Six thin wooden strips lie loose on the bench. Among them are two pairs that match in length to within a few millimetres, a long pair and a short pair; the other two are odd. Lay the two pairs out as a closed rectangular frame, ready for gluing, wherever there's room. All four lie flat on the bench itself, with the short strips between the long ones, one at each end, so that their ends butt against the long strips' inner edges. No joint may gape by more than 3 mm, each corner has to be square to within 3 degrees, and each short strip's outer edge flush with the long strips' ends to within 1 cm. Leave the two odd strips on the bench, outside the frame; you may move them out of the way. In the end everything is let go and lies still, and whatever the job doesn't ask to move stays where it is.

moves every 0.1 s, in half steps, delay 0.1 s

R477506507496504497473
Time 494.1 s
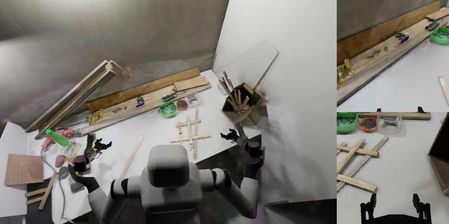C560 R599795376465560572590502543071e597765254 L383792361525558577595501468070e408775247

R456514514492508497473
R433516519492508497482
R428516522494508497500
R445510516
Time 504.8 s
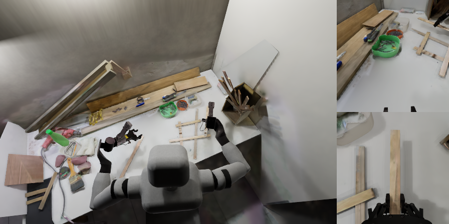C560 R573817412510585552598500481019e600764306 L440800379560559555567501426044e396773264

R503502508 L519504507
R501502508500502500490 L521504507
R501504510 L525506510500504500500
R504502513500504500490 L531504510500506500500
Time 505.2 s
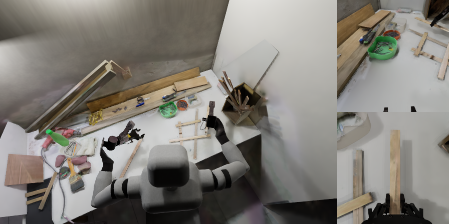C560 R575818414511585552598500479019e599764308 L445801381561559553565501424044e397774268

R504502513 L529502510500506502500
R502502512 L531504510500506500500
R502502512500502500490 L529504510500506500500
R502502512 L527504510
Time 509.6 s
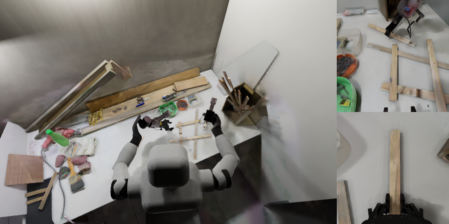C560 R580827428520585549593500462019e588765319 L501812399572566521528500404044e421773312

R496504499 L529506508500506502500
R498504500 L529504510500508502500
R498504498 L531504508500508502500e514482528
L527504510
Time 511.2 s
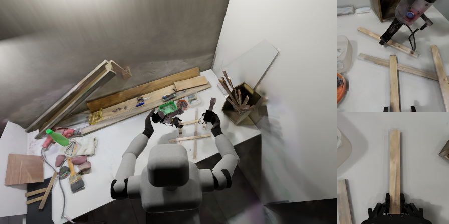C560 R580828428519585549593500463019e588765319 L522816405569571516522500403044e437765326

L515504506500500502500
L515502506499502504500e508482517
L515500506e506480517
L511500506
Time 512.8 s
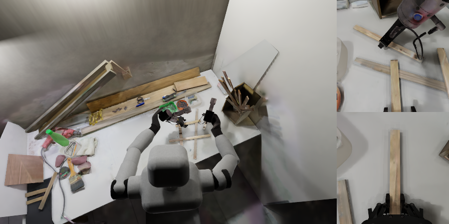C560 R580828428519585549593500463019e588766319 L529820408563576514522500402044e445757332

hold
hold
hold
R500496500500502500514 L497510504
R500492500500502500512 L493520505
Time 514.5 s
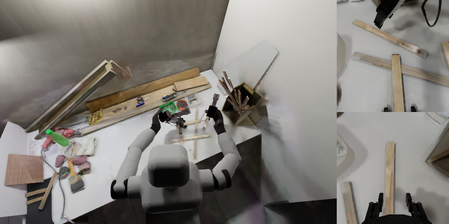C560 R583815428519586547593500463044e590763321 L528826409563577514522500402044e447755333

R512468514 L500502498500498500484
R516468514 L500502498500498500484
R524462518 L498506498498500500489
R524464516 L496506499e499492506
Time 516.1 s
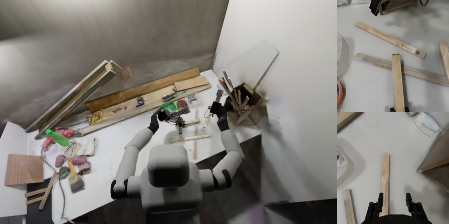C560 R588807431519585549593500462044e594758323 L527821408563577515522500403019e441755334

Re512488502 L492496501
L492494499
L492492497
L494492497
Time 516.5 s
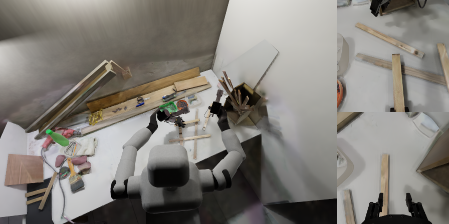C560 R588807431520585549593500462044e595757323 L525820407562577515522501402019e439754334

L496494497
L494494497
L492492497
L494492497
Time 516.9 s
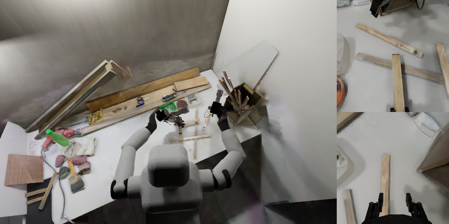C560 R588807431520585549593500462044e595757323 L524818407562577515522501402019e437754334

L494492497
L497494495
L498496498
Re508492501 Le493492505
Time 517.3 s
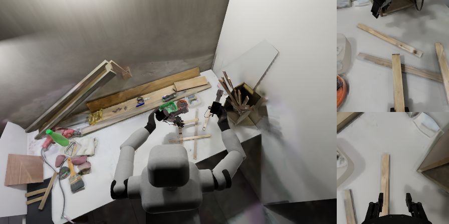C560 R588807431520585549593500462044e595756323 L523817407562577515522501402019e435754334

Re508492501 Le493492505
L496502501
hold
hold
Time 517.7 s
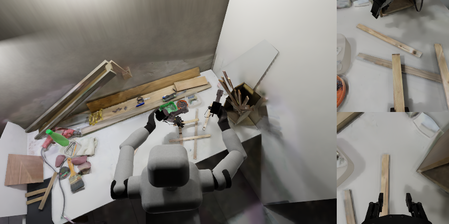C560 R588807431520585549593500462044e596756323 L523817407562577514522500402019e435753335

hold
hold
hold
hold
hold
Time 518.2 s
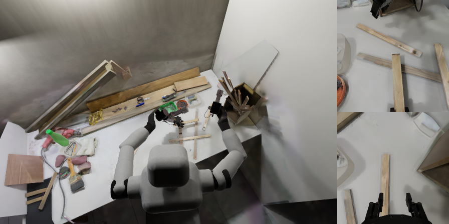C560 R588807431520585549593500462044e596756323 L523817406562577514522500402019e434753335

R498500498500496500500 L488500496
R493502493498492500500 L477500493
R493504489498492500500 L471502490
R492506489498490502500 L471502490
R493504491498492500500 L479502491
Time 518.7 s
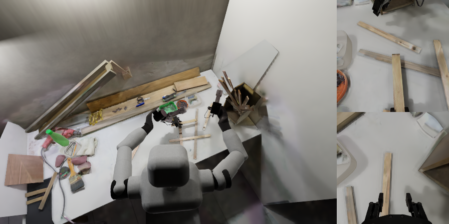C560 R586807430516585549595501468044e597755322 L518817406562577515522501402019e429753334

R493504491498492500500 L479502491
R492506489498490500500 L477502489
R494506487498490500500 L471502488
R493504489496490499500e517484494 L471500488
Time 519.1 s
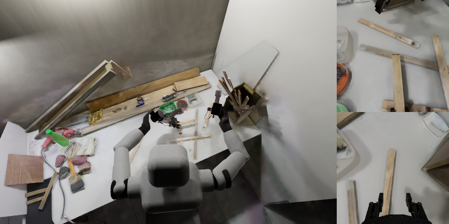C560 R585807429513586549596500473044e599754321 L513817404562577515522501402019e424754332

R492504489496488499500e519482497 L473500488
R495500491498488500500 L473500490
R493500491498490500500 L471502488
R495502493498492500500 L479502491
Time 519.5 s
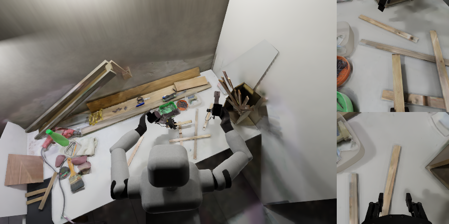C560 R583807427509587548598500481044e602752320 L507817403562577515522501402019e419754330

R491504491498492500500 L479502491
R492504487498490500500 L477500489498498498490
R488506484498488500500e519480493 L471500488
R490506484498488500500e519478495 L473500490500496500490
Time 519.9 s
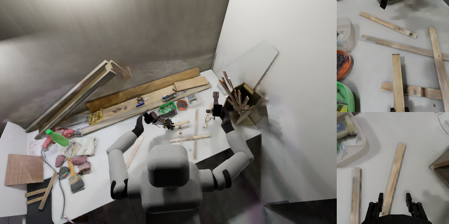C560 R581808425506587548599501486044e603751319 L503817401562577515523501403019e415755328

R492500487498488500500 L473500490
R490500488498490500500 L473502490
R490502486498490500500 L471502490498498500490
R493502491498492500500 L483500492
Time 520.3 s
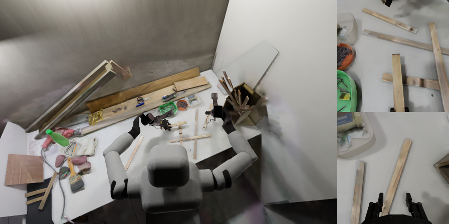C560 R578808422502588547600501495044e606748318 L497817400562577517525501403019e410755325

R494504487496492497500e512480500 L483500492498496500490
R488506484496490499500e514478498 L479500489498492498490
R488500486498488500500 L471502490500490498490e478516473
R486500486498488500500 L471502490500492500490
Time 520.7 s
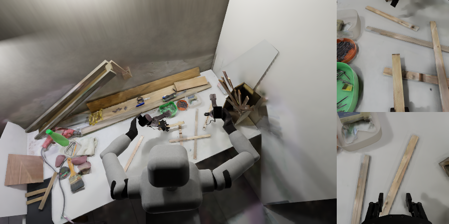C560 R577809420500589546600501500044e608745317 L493817399562577519528500404019e406756323

R486502484498488500500 L473502490500492500490
R486504482498488500500 L473500490500492500490
R488506482498490498500 L475502490498492500490
R486506482496488497500e510480499 L475502490498492500490
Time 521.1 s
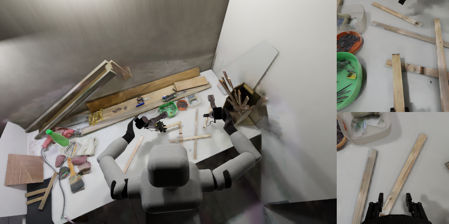C560 R574809417496589545600500509044e609743316 L487817397560577522534501406019e401757317

R484506482496488499500e512476500 L475500490500492500490
R488500484498488500500 L471500490500492500490
R484502482498488500500 L471500490498492500490
R484504482498488500500 L471502490498490500490
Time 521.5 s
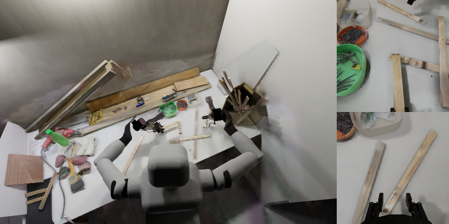C560 R571810414493590543599500516044e611741316 L482817396559577525539501408019e398758314

R482504481498486500500 L473502490500490500490
R490504484496490499500 L481502491500494500490
R490504484496492499500e506482503 L479502491498494500490
R486502484498490498500e508478501 L475500492498492498490
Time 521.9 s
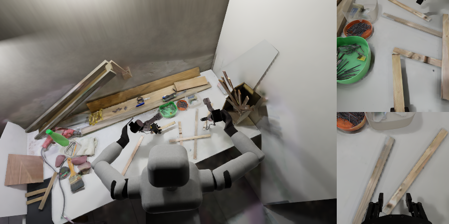C560 R568810411490591540597501524044e612740315 L477817394557577529544501410019e395758310

R484502482498488498500 L471502492500490500490e488512470
R484502484498486500500 L471502490500490500490e488512470
R484502482498486500500 L473502488500490498490
R486502482498488498500 L471502490500492500490
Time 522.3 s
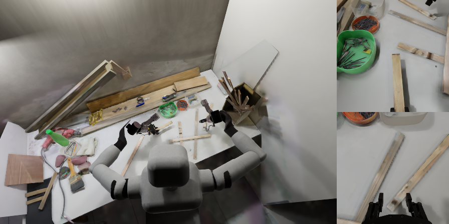C560 R564811407486591538594500533044e613737315 L470817393555576533551501414019e392759305

R484504482496488497500 L473502490498492500490
R484504482496488499500e504482503 L473500490498490500490
R482502481498488500500e506480503 L471502490500490500490
R486500482498488498500 L471502490500492500490
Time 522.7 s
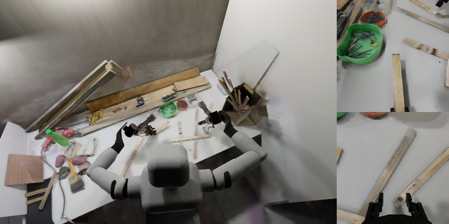C560 R561812404484592535592500540044e613735315 L466817392553577536555500417019e389759301

R484502482498488500500 L471502490500492500490
R488504486498490500500 L477500493500492500490
R488504486498490498500 L477500491498492500490
R484502484498488498500 L475500490498490500490
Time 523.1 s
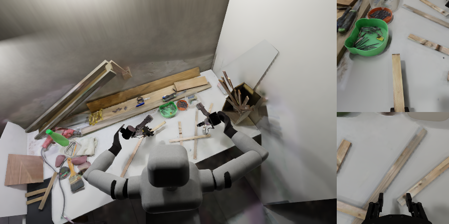C560 R559812401483593533589500546044e614734315 L460817390551576539560500420019e387758296

R481502479498486500500e501484506 L471502492500490500490
R483504479496486499500e501480506 L471502490500490500490
R488502484496486497500 L471502490500490500490
R491500491498492498500 L483502492
